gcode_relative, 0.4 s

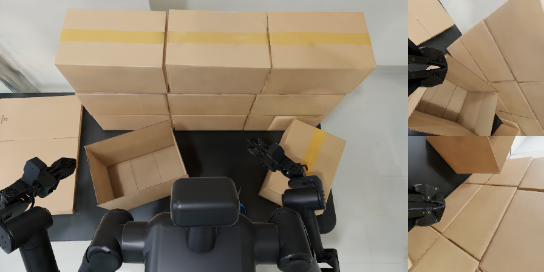R 387 -194 328, 66 56 -51, 72 -67 19, 0. L 268 449 433, 66 -34 -67, -58 -79 -17, 0. Camera -10 5 1444, 35 -2 -94, 0 -100 2

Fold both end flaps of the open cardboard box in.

T1 G91 G1 X1.0 Y20.9 Z-4.1 A-1.5 B-1.1 C4.6 S0.0
T2 G91 G1 X-0.9 Y1.3 Z-7.6 A1.6 B0.5 C-2.0 S0.0
